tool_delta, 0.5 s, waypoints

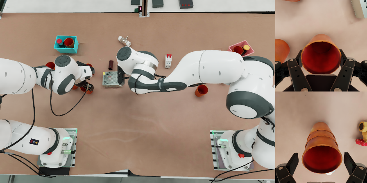R 4 942 386, 18 98 3, -4 -2 100, 88. L -347 1001 369, 0 100 0, 91 0 -41, 68. Camera 1061, -1 95 32, 100 1 0

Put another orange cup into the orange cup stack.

R467497446502499510501 L501501492500500500460
